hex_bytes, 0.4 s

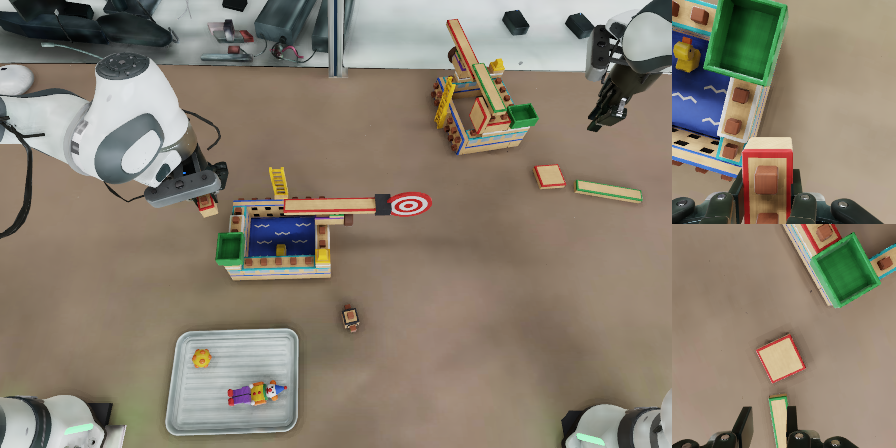R 556 682 597, 0 100 -1, 31 0 95, 28. L -270 753 442, 4 100 -1, -95 3 -31, 32. Camera 904, 0 89 45, 100 -1 0

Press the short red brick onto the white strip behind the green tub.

800800800800800800ABC8F56449897F27FC9CCFFF
